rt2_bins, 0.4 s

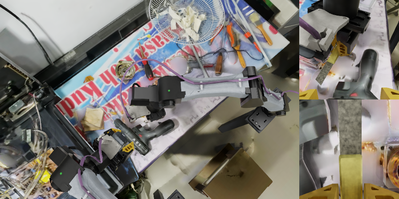R 329 91 103, 11 24 -97, 94 -35 2, 16. L 298 222 219, 4 -88 -47, -100 -7 4, 46. Camera 198 212 958, 18 -18 -97, -68 -73 1

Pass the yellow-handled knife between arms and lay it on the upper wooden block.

0 124 116 136 125 130 159 255 131 107 119 108 128 122 133
